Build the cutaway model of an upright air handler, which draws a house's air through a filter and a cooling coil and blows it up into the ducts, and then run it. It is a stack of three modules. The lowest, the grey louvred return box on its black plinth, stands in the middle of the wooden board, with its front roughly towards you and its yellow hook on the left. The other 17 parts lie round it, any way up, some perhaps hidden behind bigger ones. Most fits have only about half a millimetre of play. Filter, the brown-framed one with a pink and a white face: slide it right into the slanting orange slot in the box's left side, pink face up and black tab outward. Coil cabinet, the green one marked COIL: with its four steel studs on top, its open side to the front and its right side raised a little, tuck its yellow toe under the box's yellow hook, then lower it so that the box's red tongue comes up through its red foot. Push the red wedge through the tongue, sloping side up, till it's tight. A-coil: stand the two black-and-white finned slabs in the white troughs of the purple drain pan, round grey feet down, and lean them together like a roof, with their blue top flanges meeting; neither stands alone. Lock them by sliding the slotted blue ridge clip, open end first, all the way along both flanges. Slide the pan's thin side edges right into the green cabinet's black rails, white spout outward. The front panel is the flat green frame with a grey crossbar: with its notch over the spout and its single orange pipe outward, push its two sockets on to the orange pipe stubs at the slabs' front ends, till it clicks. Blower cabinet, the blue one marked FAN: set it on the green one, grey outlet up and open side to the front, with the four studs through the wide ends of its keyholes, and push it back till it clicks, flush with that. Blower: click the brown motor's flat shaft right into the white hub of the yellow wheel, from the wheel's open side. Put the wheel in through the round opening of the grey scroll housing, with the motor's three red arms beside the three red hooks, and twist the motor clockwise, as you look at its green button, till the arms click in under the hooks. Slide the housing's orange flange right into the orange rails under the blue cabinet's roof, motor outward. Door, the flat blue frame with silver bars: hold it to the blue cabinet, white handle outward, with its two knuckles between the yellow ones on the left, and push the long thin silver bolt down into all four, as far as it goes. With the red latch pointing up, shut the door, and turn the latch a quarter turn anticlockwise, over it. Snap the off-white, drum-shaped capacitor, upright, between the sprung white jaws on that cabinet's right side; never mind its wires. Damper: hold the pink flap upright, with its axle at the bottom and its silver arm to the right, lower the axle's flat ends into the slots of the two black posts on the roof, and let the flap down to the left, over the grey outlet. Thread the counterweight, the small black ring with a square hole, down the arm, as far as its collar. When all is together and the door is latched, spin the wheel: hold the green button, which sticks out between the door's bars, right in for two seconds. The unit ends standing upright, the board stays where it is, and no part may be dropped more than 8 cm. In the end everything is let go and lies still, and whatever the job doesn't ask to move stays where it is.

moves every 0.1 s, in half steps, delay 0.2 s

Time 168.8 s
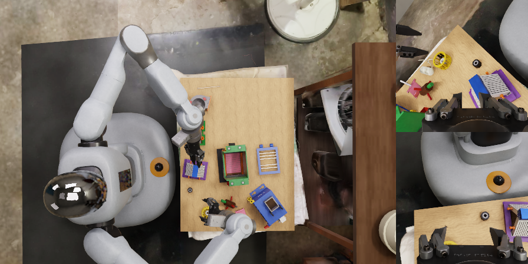C589 R510959172456590506514500599070e487851109 L506962217512575435433554551028e446884337

L499496504510524473500
L497500506510524475500
L497498504508526473500
L497502506508526475500
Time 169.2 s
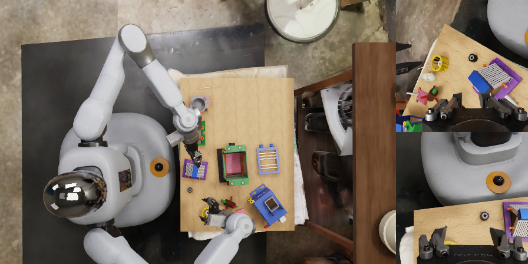C589 R510959172456590506514500599070e487851109 L506961217517577438456562565028e444883338

L497502506507526477500e492512503
L499504506507528477500e493512503
L501502504507528477500
L501502504509528479500
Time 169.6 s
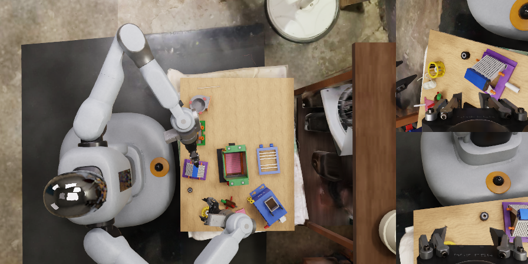C589 R510959172456590506514500599070e487851109 L506962218519577439482564575028e443884338

L501504506509530479500
L501500504504518488500
L502500502
hold
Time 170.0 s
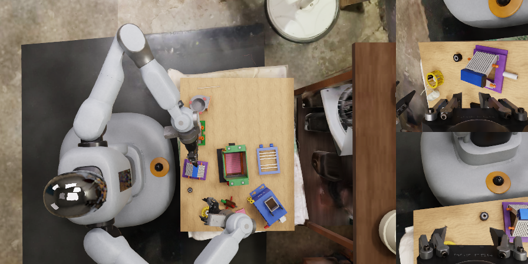C589 R510959172456590506514500599070e487851109 L506962219518578440507560580028e443884338

hold
L501502504505512491500
L501504504509526483500
L499502504509532481500
L503502505511530481500
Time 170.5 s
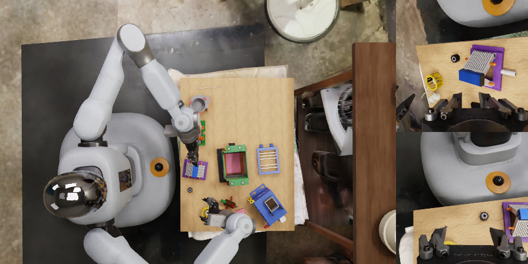C589 R510959172456590506514500599070e487851109 L506963219518578440516558580028e444884338

L505502505511530483500
L504500503511532483500
L505500507510532485500
L503500505510534485500e522470487
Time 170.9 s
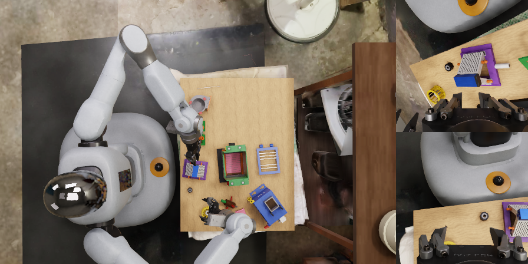C589 R510959172456590506514500599070e487851109 L506964220514580442542548577028e446884337

L507502505512532486500e529456484
L503506508514532488500
L503508508514532488500
L504510511516532488500
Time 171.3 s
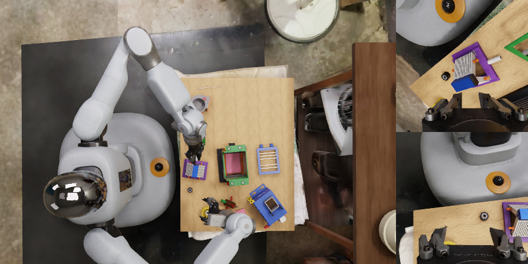C589 R510959172456590506514500599070e487851109 L506964220509583446565537567028e451878334

L503510510516532490500e535440465
L504512511516532490500
L506514511518532488500
L505514509518532490500e537448455
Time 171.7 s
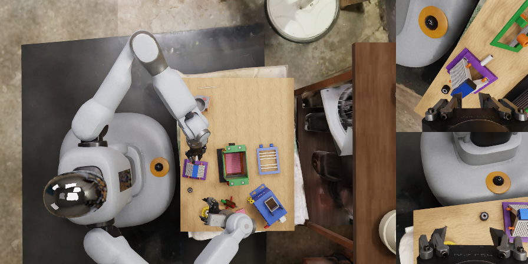C589 R510959172456590506514500599070e487851109 L506966221503588453582525551028e458868328

L503514507519532493500e538436445
L506516513522532491500
L507518509519532493500
L505518509519530493500e534442430
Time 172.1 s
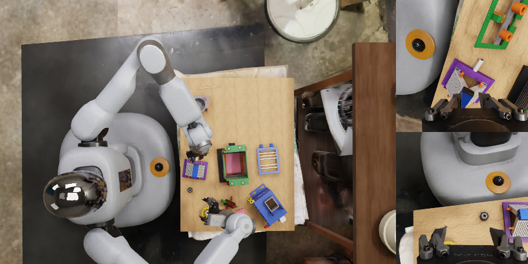C589 R510959172456590506514500599070e487851109 L506969223499593464594513532028e465858319

L507520509521530493500e535432416
L506522513525530492500
L506526511525528492500
L503526508523528493500e528456407
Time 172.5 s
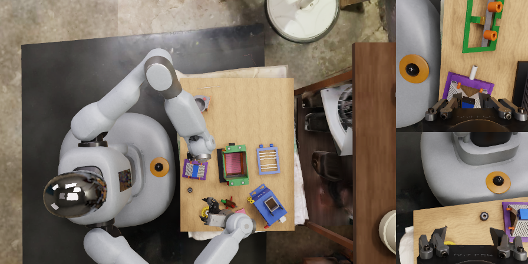C589 R510959172456590506514500599070e487851109 L507973223497598478599505510028e473848305

L503516507515516496500e513456425
L506512511510508497500
L509516509508506497500
L503516505507508497500e509488463
